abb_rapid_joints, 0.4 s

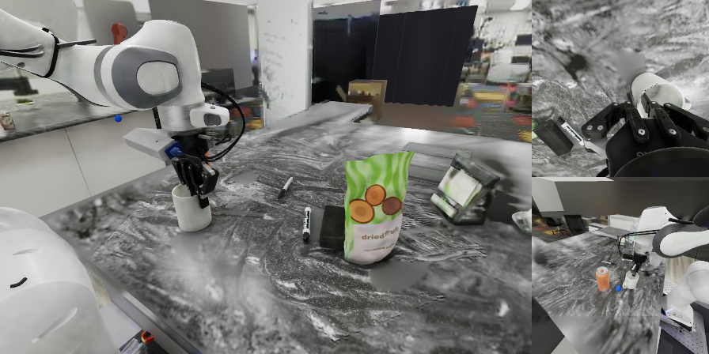R joints 2 -40 16 -158 12 118 7, 312 104 79, 0 0 -100, 0 100 0, 24. Camera 33 -367 383, 65 62 -44, 67 -74 -5
MoveAbsJ [2.1,-40.5,15.9,-158.2,11.7,118.0,7.2], vmax, fine, tool0;
g_MoveTo 24.2;

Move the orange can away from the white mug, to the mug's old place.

MoveAbsJ [1.6,-36.2,17.6,-142.0,11.3,106.3,11.2], vmax, fine, tool0;
g_MoveTo 33.7;
